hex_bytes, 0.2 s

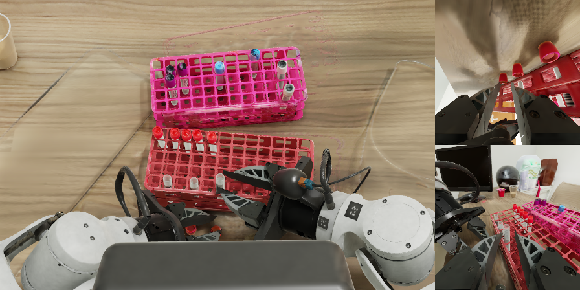R 2 771 329, -81 37 46, 51 3 86, 30. L -17 831 281, 66 66 37, -50 0 87, 25. Camera 859, -1 89 45, 100 1 0

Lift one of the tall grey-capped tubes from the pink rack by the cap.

83F7FF74E800800800A1A6B688C60282D7CC708AEA
